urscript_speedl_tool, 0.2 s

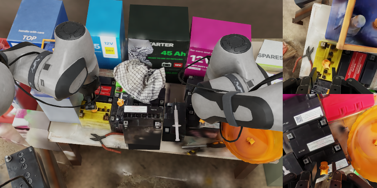R 211 917 459, 0 100 0, 87 0 -50, 34. L -164 902 484, 0 100 0, -13 0 99, 34. Camera 1049, -1 87 49, 100 1 0

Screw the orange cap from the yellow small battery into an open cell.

speedl(in_tool([0.002, -0.005, 0.037, 0.00, 0.00, 0.00]), a=5) # right
rq_move(158) # right
speedl(in_tool([0.001, 0.000, 0.024, 0.00, 0.00, 0.00]), a=5) # left
rq_move(157) # left
